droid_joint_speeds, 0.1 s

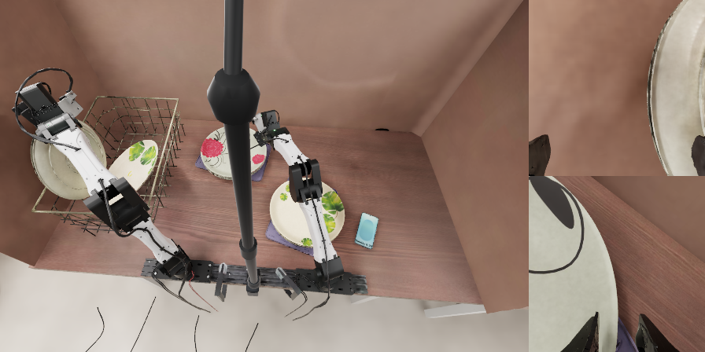R joints 23 152 135 -28 -2 -18, 622 23 78, 64 30 -71, 58 -79 20, 20. L joints 46 104 116 -36 -15 81, 320 676 404, 38 83 -40, -13 -38 -91, 88. Camera -180 -30 964, 54 2 -84, 8 -100 2

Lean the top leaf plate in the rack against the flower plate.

[0.00, 0.00, 0.00, 0.00, 0.00, 0.00, 0.80, 0.05, -0.01, -0.10, 0.22, 0.02, 0.08, 0.08]
